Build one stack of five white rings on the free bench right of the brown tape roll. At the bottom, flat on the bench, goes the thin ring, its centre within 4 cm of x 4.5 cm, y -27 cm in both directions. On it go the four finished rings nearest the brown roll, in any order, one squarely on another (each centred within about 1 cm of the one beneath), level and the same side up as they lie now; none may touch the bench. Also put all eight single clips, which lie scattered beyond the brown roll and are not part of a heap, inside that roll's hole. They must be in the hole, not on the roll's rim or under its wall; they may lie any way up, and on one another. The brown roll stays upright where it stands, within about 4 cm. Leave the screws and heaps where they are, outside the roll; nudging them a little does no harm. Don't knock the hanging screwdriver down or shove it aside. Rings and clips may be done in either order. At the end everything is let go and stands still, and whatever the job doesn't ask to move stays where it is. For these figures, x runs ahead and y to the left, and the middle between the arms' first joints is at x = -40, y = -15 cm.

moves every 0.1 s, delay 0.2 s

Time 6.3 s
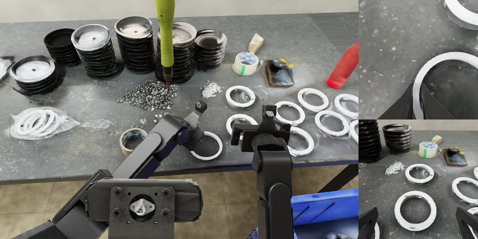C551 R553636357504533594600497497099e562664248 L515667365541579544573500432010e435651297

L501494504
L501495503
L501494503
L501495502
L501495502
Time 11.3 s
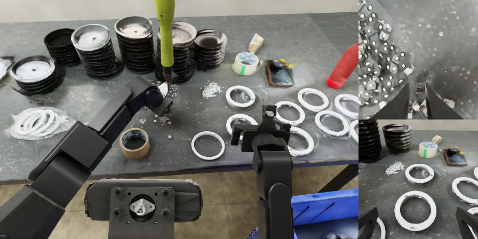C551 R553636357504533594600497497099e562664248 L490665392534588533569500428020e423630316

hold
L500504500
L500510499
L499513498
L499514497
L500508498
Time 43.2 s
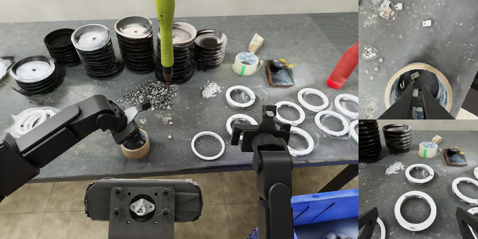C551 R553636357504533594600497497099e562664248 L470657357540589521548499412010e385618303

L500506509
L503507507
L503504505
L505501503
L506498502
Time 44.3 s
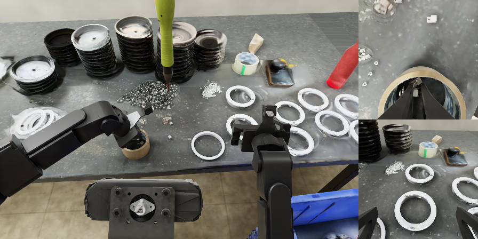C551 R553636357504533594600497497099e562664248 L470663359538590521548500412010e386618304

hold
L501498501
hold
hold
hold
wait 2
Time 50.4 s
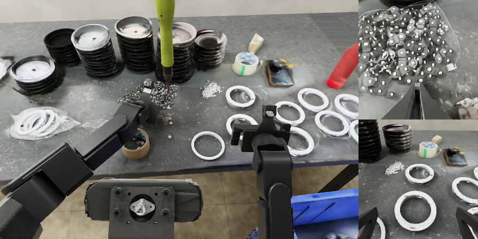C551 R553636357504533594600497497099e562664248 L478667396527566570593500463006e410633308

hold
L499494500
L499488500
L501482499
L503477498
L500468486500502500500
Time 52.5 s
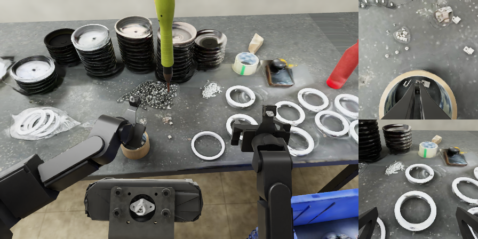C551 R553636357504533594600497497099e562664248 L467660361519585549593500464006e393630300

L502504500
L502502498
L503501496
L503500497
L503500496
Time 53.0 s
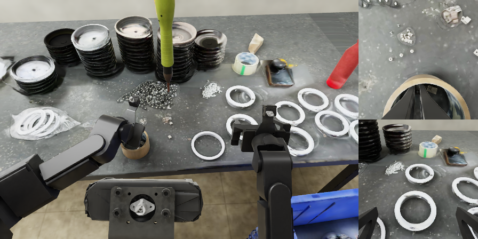C551 R553636357504533594600497497099e562664248 L466662363518585550594501465006e393630300

L502500496
L503500497
L502500498
L501501498
hold
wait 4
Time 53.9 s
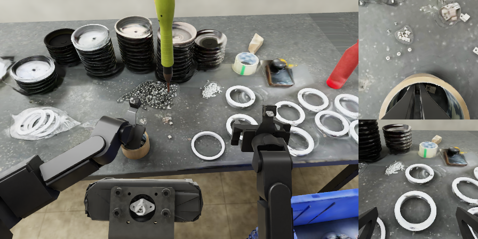C551 R553636357504533594600497497099e562664248 L467663363518585549593501464006e393630300

R495499502499499502460 L501499500500500500507
R491499504498497503460 L500499500500500500507
R476503512495492502460 L499490498500500500505
R464509518492489501460 L497482495
R452517523489485500473 L490468491503500499500
R448522524487484499489 L481457489505499499500
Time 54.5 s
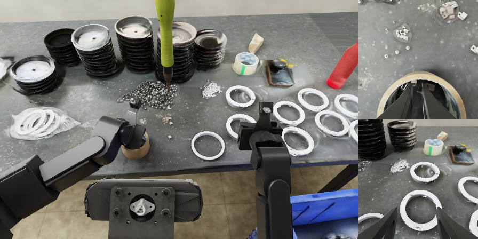C551 R547637360496540592600498505034e561664254 L468661360519586547593499463012e390628299

R446524524487484498500 L462459487507499499500e460471484
R445524524487484498500 L450463488509499498500e450467470
R443524522487484497500 L439477489507498500500
R443522521487485496500 L444489490505499499500
R443521519488485496500 L456501489502499500500
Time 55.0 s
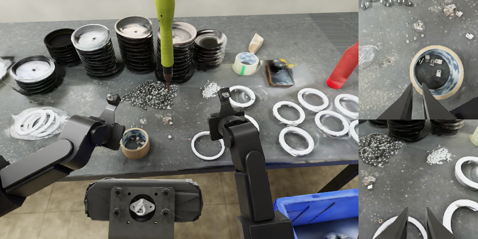C551 R522647371475559577595498532022e558660271 L450647354522581555593500463012e377619291

R444520517489485496500 L460501494503497501500
R453522513490487496500 L472498498502498500500
R459522510492490497500e492486528 L477499498
R470525506494494498500e497490518 L486497501
R479526503496496497500 L490498502
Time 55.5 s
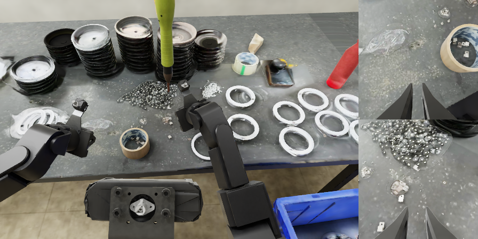C551 R499656379464572560585500552022e552655286 L436648350523580556593500463012e364612278

R489524501497498498500 L494498503
R490518500 L494498503
R493510500 L495498503
R494506499 L495498503
R496503499 L496498502
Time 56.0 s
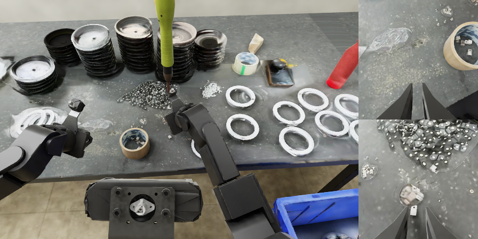C551 R494664380464574556583499555022e551653290 L435648349523580556593500463012e363611276

R496503499 L496499501
R496502499 L498499500
R496502499
R497502499
R498501499
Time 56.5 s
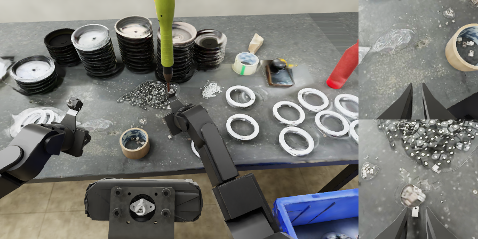C551 R493665380463574556583499555022e551653290 L434647350522579557593500464012e363610276

hold
hold
R501506499
R503512498
R504514498
R505516496
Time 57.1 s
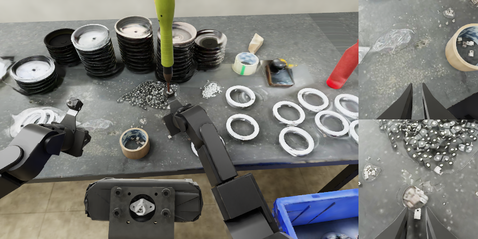C551 R492665381463573557583499556022e550653290 L434647350522579557593500464012e363610276

R505511497
R504506498e507499500
R504505498
R503504498
R505502499499500500485
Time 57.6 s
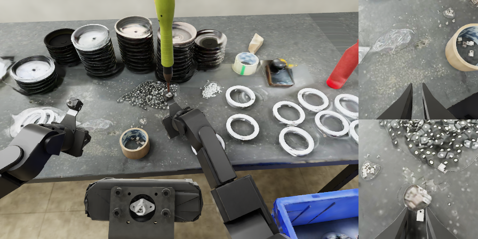C551 R491667380462573557583500556022e550654289 L434647350522579557593500464012e363610276

R505501499499500500485
R506502500500501499492
R505502500
R505502500e507498502
R505502500e507498502
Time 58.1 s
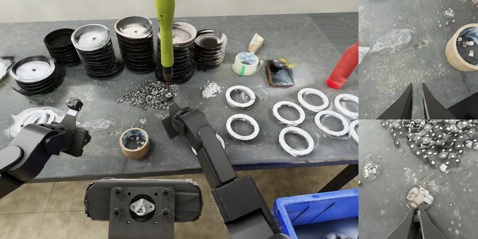C551 R491667380462573556583500556007e551654289 L434647350522579557593500464012e363610276

R505501500
R504501500
R504502500
R504501500
R504501500
R503501500
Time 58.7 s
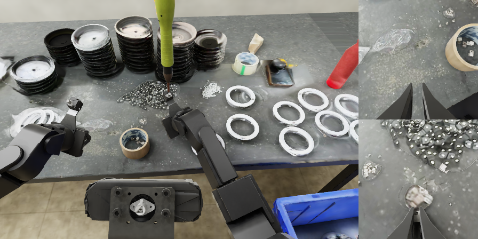C551 R492667380462573557583499556007e552653289 L434647350522579557593500464012e363610276

R501501499
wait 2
R500495499
R499489500
R497484501
R495479502
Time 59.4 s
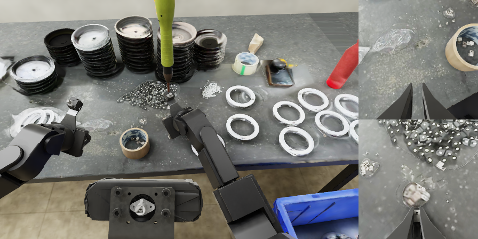C551 R493667379463575556583499555007e552653289 L434647350522579557593500464012e363610276

R483479499503500503500
R469475498506500505500
R457474493509498506500e482500503
R446472488510496508500e479501502
R455466481508492505500
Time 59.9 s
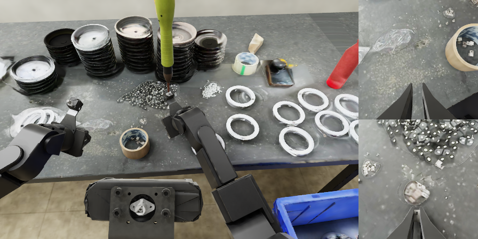C551 R490665378465574557585499553007e551653290 L434647350522579557593500464012e363610276

R462458477506490505500
R466458473500488501500
R466466467493486495500e490486522
R467475472493487493500e491481528
R472479480496488491500
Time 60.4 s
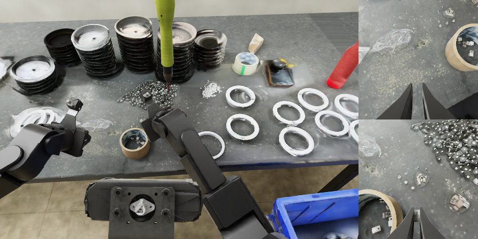C551 R473656365457577547575502566007e546652292 L434647350522579557593500464012e363610276

R478497486496492494500
R478506491497494497500e496487516
R483512497497496498500e502487517
R490510505501498498500
R498511509
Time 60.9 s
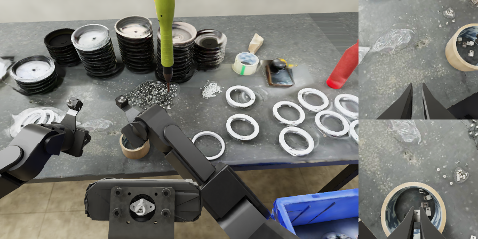C551 R462656357460585534565500576007e544647300 L434647350522579557593500464012e363610276

R496511507e505492510
R494508505e505489513
R498505507502499498500
R497498507
R495496504
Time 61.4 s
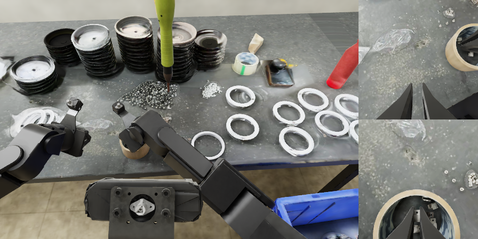C551 R462662359461585534566501575007e546644303 L434647350522579557593500464012e363610276

R495494503
R495493503
R495492503
R495492503
R495494502
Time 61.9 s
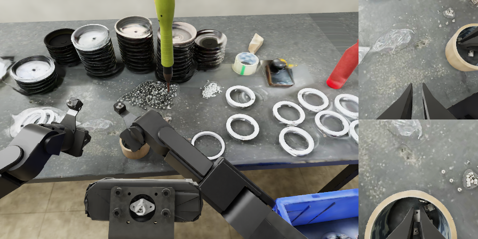C551 R463663360461586534567500575007e546643304 L434647350522579557593500464012e363610276

R496497500
R498499500
hold
R500499500501500500505
R499499500501500500505
hold
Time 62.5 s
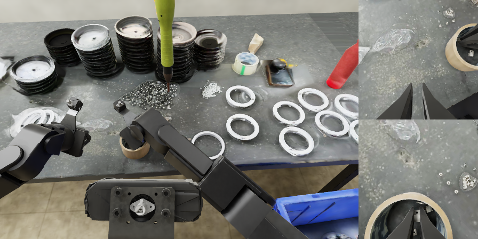C551 R463662361461585535567500575007e546643305 L434647350522579557593500464012e363610276

hold
hold
hold
R502490498
R504482496
R512469493501504501500
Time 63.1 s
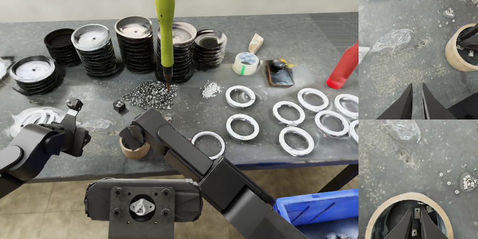C551 R463662360461585535566500575010e547642305 L434647350522579557593500464012e363610276

R520461490501508501500e517490509
R531465491501513501500e524491507
R542476493502515498500
R534495498500514498512
R523509499497511499512
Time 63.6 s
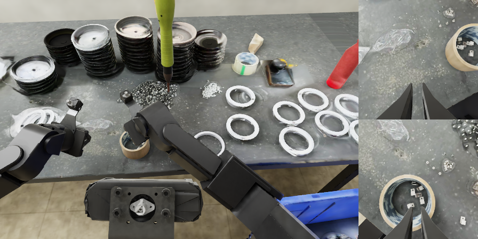C551 R472649357468586539577500563010e551640307 L434647350522579557593500464012e363610276

R519528509496508496508
R517537518495505496500
R522536520495502496500e518490505
R529529519497500497500e527486506
R535516518501499497500
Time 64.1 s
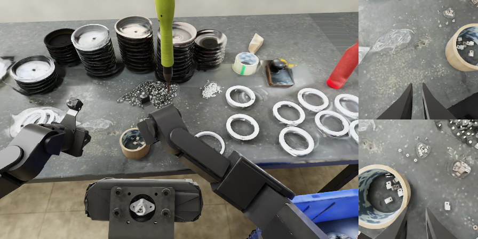C551 R480658360474589538585503553022e559638307 L434647350522579557593500464012e363610276

R530509513501498500500
R517510506
R511513504500501500500e511496499
R504512501e505497501
R506510499
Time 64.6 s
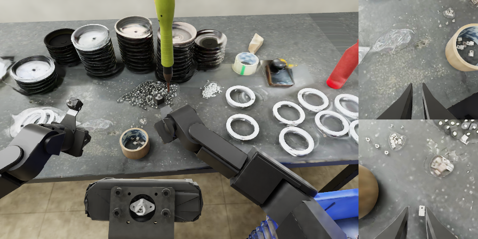C551 R489663366472587540583501556022e568635307 L434647350522579557593500464012e363610276

R506503503
R506502502
R505501502
R506502502
R504501502
R503501502
hold
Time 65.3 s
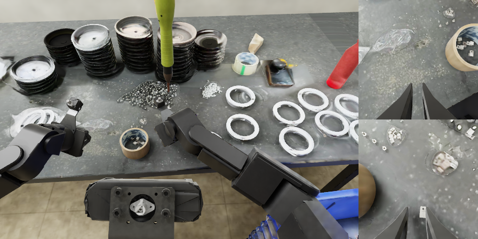C551 R491665365474588539583500556022e569634307 L434647350522579557593500464012e363610276

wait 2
R502500500
R504500501
R503504500
R501507500
R499509499e503497502
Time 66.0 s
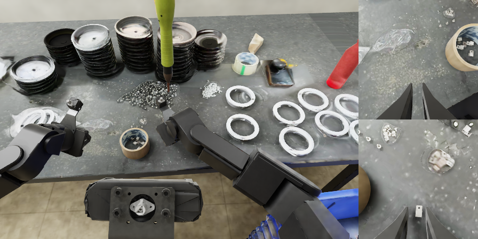C551 R492666366475588539583499555022e570634307 L434647350522579557593500464012e363610276

R500510498e503496502
R501507498
R501503500
R500502499
hold
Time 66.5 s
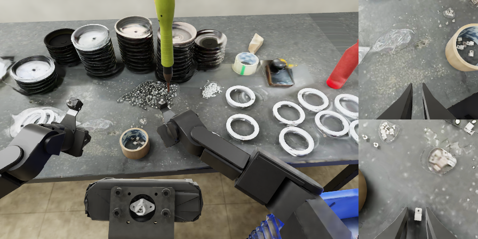C551 R492668366474588539583500556022e570633308 L434647350522579557593500464012e363610276

R500501499500499500485
R500500499500499500485
R501500500500500499492
Re501496503
hold
hold
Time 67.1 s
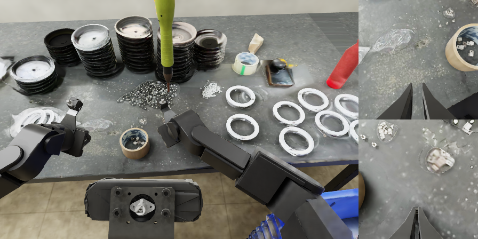C551 R492668366474588539583500555003e571633308 L434647350522579557593500464012e363610276

hold
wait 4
R500493499
R499486498
R501480494
R502476491
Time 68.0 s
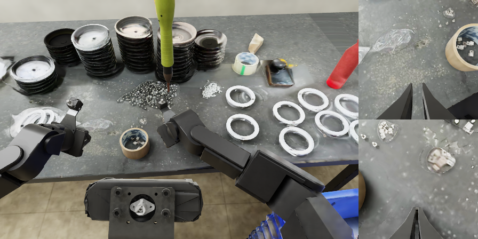C551 R492667366475589538584500555003e572632308 L434647350522579557593500464012e363610276

R504481488502499502500
R505486488e514490502
R502491491e510490503
R499493495502497500500
R495493499
